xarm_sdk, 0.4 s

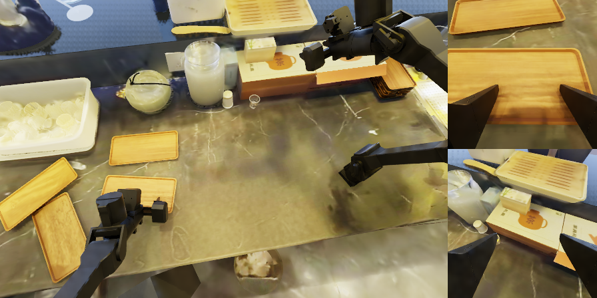R 349 -395 283, 75 -1 -66, 1 -100 3, 86. L 281 253 26, 55 -36 -76, -54 -84 0, 86. Camera 23 105 732, 37 -21 -91, -51 -86 0
right.set_servo_cartesian([348.8, -395.3, 282.8, 177.8, -48.9, 2.4])
right.set_gripper_position(847)
left.set_servo_cartesian([281.1, 252.8, 26.3, -180.0, -40.9, -33.0])
left.set_gripper_position(850)

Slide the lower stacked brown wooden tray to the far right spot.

right.set_servo_cartesian([348.8, -395.3, 282.8, 177.9, -49.0, 2.4])
left.set_servo_cartesian([276.3, 236.3, 23.0, -180.1, -40.5, -30.2])
